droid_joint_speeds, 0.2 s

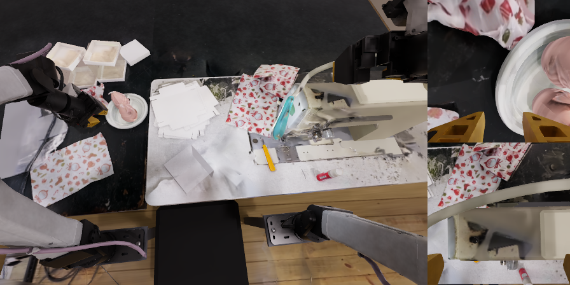R joints -13 78 98 -84 -6 -10, 277 -314 321, 47 0 -88, -1 -100 -1, 94. L joints 15 112 72 -39 14 -25, 390 336 37, 25 -18 -95, 59 -75 30, 29. Camera 53 3 568, 38 -7 -92, -8 -100 4

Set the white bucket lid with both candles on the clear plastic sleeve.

[0.00, 0.00, 0.00, 0.00, 0.00, 0.00, 0.00, -0.02, 0.14, -0.06, 0.19, 0.00, -0.02, 0.70]
